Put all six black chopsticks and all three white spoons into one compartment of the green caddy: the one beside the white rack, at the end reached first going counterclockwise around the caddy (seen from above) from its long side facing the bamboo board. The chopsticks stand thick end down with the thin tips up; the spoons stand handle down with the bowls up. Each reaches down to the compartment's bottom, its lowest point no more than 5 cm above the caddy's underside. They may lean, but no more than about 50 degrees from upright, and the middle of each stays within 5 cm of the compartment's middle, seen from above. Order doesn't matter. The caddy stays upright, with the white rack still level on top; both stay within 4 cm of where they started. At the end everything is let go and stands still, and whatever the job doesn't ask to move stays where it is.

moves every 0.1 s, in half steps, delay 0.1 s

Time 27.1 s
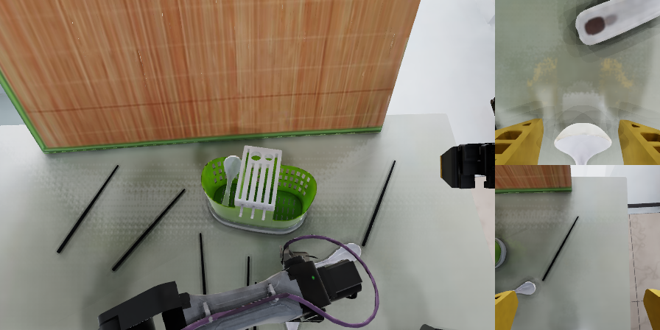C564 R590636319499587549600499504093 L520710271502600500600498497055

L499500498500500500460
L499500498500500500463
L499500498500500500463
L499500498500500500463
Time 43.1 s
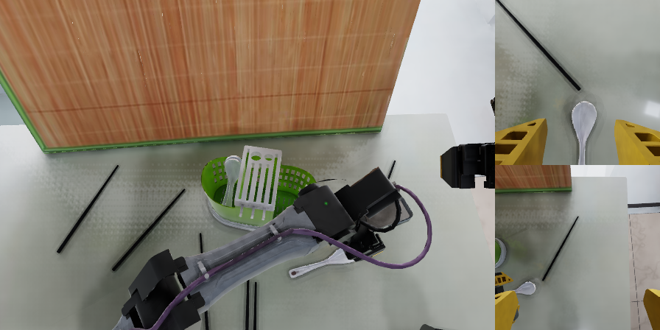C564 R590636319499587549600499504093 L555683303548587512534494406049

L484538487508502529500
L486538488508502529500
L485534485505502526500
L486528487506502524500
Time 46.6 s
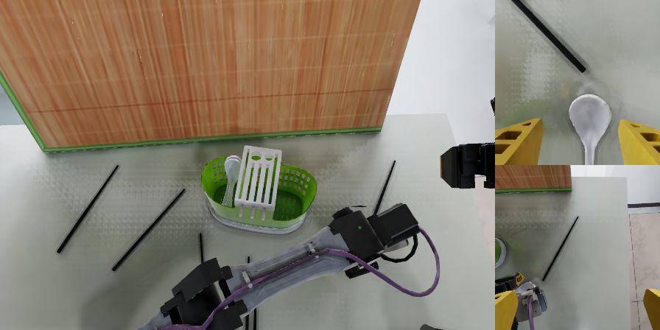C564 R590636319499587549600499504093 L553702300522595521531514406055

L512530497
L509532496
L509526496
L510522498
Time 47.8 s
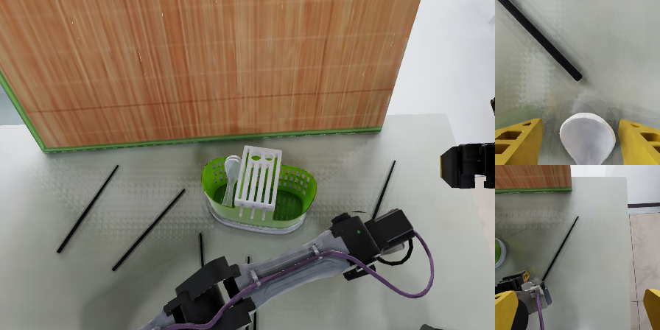C564 R590636319499587549600499504093 L554709301521595521531514406055

L503504497
L499504498
hold
hold
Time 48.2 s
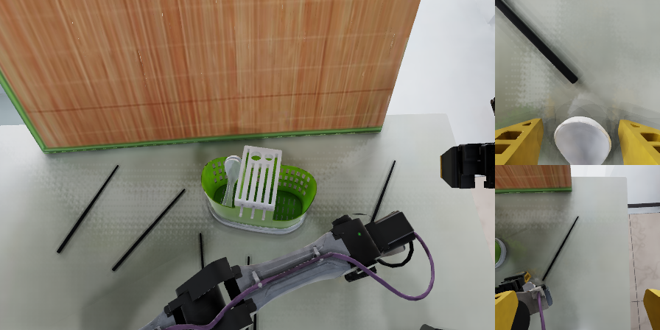C564 R590636319499587549600499504093 L555710300522595521530514406055

hold
L498500501498500501460
L498500501498500501460
L498500501498500501463
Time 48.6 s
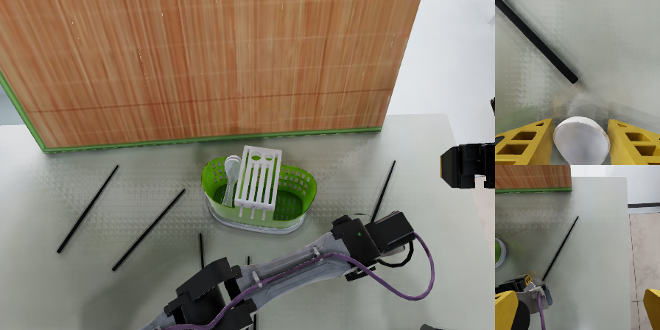C564 R590636319499587549600499504093 L555710300522595521531514406038

L498500501498500501463
L500500500498500501463
hold
hold
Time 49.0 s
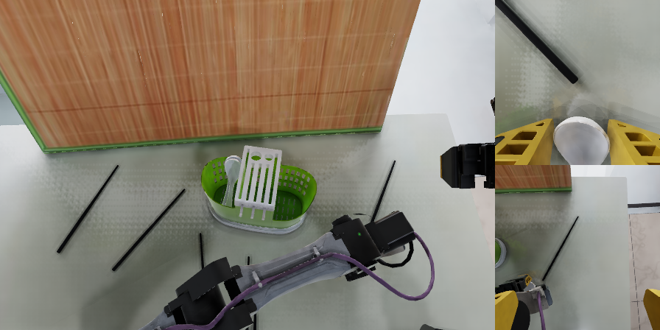C564 R590636319499587549600499504093 L555710300522595521531514406038

hold
hold
L498472494497498497490
L496444491496498495490
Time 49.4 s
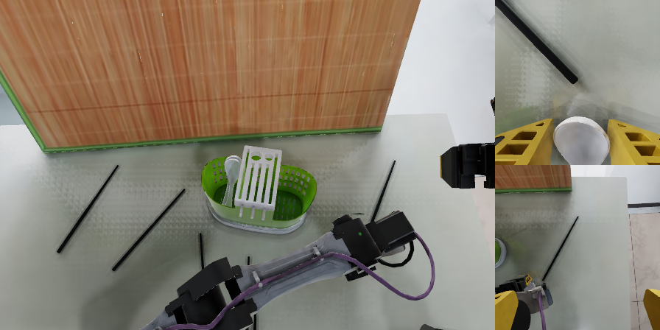C564 R590636319499587549600499504093 L555710300522595521531514406038

L504398500495496478490
L517354510494494461490
L519360509496496460490
L515326524498492449490
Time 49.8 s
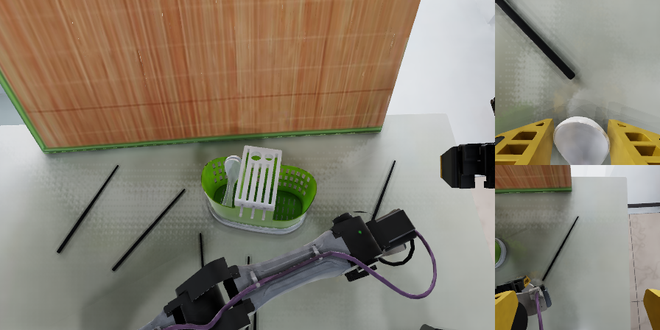C564 R590636319499587549600499504093 L555706299524595518532510406038

L511358521502494458490
L508348525501492452490
L509336531502492443490
L508358523503496451490
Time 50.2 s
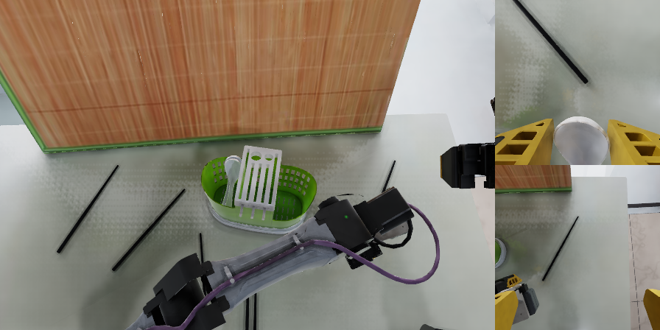C564 R590636319499587549600499504093 L555692303537591518538503407038

L509332531506494443490
L508318534509494435490
L505348522508498447490
L498332527510496441490
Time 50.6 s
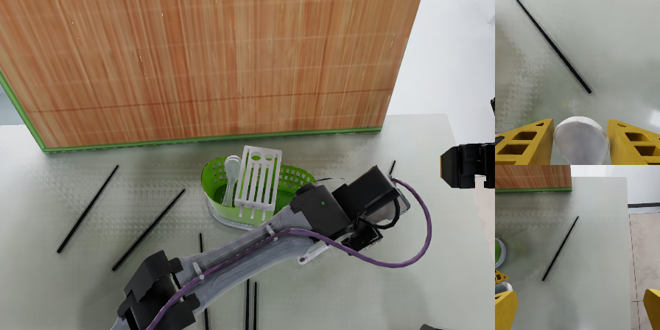C564 R590636319499587549600499504093 L553678307551584520542496409038

L495316530514498435490
L495346519511500445490
L491324525515498439490
L498352516516500450490
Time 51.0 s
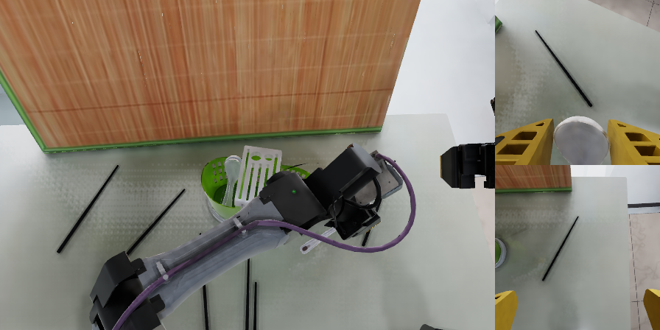C564 R590636319499587549600499504093 L552665312564573523544490411038

L485338515516502445490
L474316520520502439490
L476336515519502446490
L483356507520502455490
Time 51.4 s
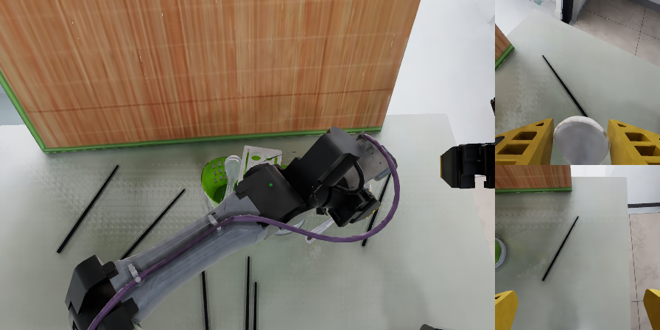C564 R590636319499587549600499504093 L549653316574562527544485412038

L476344504523504451490
L459330506525504446490
L459342506525502450490
L470354502523502458490
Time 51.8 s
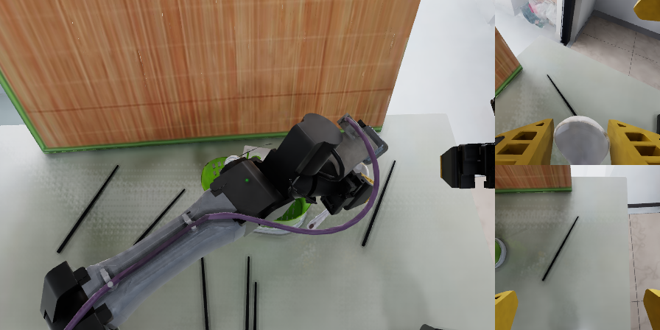C564 R590636319499587549600499504093 L546643319581550530543482412038

L459346496527504456490
L436342499531504454490
L440358497528502460490
L430346499532502458490
